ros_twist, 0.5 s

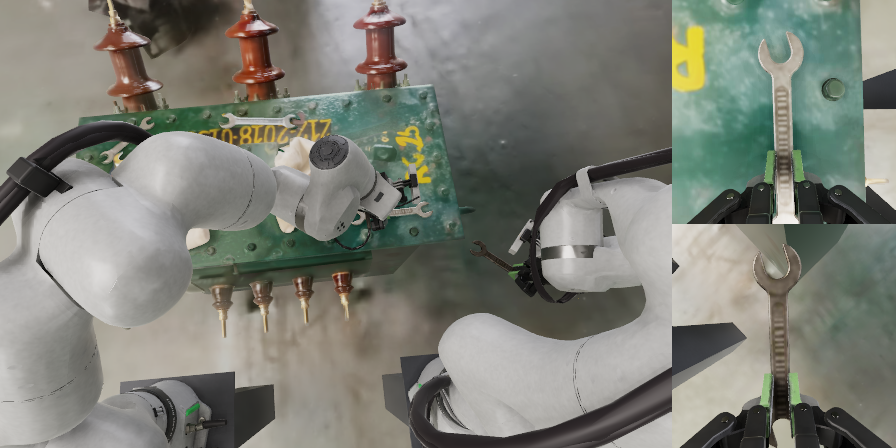R 245 -505 -21, 16 22 -96, 76 -64 -2, 17. L 405 -200 22, 1 -37 -93, -100 -3 1, 17. Camera 62 -59 966, 32 -3 -95, -8 -100 0

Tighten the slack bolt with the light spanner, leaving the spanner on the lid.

right_twist: {linear: {x: 0.002, y: -0.002, z: -0.001}, angular: {x: 0.00, y: 0.00, z: 0.00}}
right_gripper: {position: 0.000}
left_twist: {linear: {x: 0.001, y: 0.000, z: -0.001}, angular: {x: 0.01, y: 0.01, z: -0.01}}
left_gripper: {position: 0.000}
